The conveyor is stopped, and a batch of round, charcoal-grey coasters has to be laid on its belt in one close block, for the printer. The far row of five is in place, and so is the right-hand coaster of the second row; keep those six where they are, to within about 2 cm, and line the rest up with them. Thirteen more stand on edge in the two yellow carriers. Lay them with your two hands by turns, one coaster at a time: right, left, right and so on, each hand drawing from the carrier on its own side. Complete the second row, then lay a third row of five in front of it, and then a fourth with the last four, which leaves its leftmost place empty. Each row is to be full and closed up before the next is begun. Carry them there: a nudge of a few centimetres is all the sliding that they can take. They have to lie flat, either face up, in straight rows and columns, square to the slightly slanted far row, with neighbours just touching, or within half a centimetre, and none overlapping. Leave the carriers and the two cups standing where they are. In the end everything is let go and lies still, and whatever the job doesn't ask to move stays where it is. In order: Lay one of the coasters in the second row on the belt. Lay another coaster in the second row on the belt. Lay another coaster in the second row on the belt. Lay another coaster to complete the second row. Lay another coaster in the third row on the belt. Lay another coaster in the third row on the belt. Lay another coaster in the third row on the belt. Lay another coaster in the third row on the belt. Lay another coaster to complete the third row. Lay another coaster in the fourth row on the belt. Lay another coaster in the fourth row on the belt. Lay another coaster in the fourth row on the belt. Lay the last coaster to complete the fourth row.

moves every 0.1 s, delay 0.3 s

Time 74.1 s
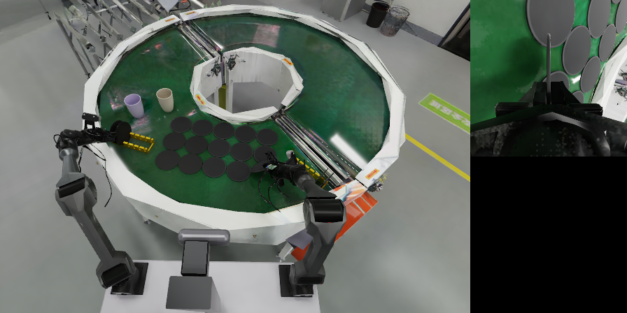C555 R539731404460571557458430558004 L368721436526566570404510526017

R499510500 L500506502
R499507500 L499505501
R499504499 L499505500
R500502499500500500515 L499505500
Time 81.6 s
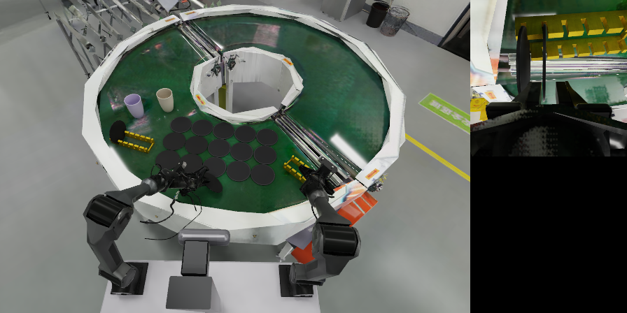C555 R591722388541571558427488567015 L476733385558572537439569461004

R500502497 L500505502
R500502497 L500503501
R500502497 L500501500500500500516
R500502497 L499501500500500500516
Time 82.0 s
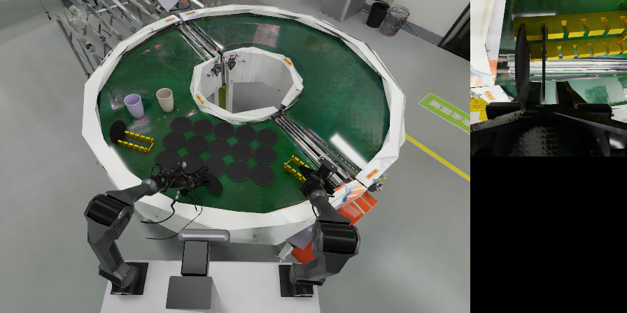C555 R591723388541571558426488567015 L476734386558572538440569461004

R500501498 L500501500500500500511
hold
hold
hold
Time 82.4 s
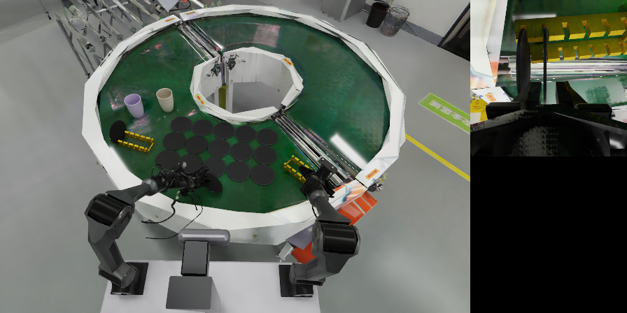C555 R591723388541571558427487567015 L476734386558572538440570461019

hold
R501502501 L499500500500500500518
R503504503499501500500 L499501499500500501518
R505508505498501500500 L498501499500500501525
R508511507497502500500 L498501499501499500518
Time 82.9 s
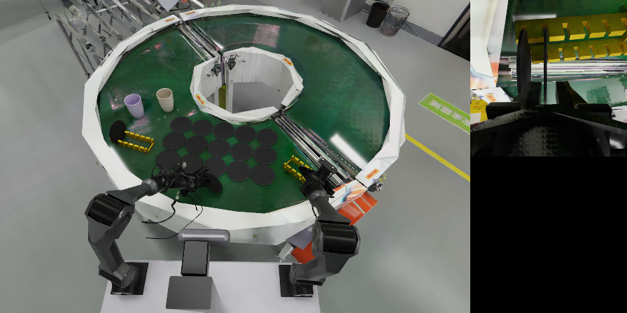C555 R591723388541571558427487567015 L476734386558572538440570461028

R508509509498502501500 L497501498501499500525
R507507509498502500500 L497500498501499501518
R505503507 L497498498502499501523
R503501504 L497497498502499500515
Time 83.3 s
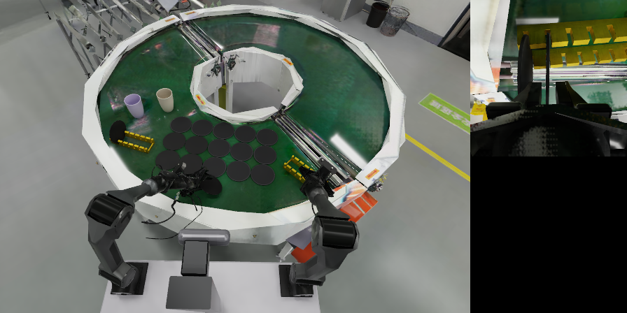C555 R592727389541573554428489569015 L475735385557572539439569460062

R502498503501501500484 L496496497503499500507
R502498502501501500484 L495495497503499500500
R502498502 L495493497503499500500
R502498502 L495492497503499500500
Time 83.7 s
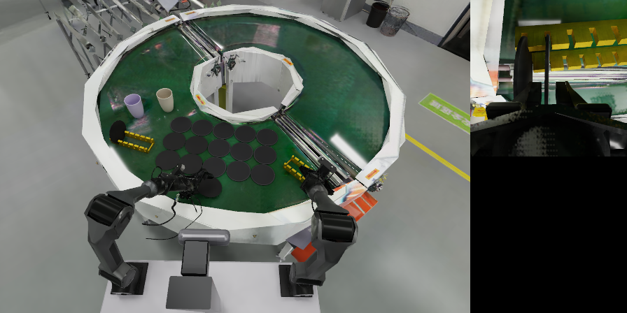C555 R593728390541574553429490569004 L473737384555573540439568460084

R503489502503500500500 L494491496503498500500
R505479502506501500496 L493491496503498501500
R506466501510501499496 L495486497
R507455499513502499496 L497480498
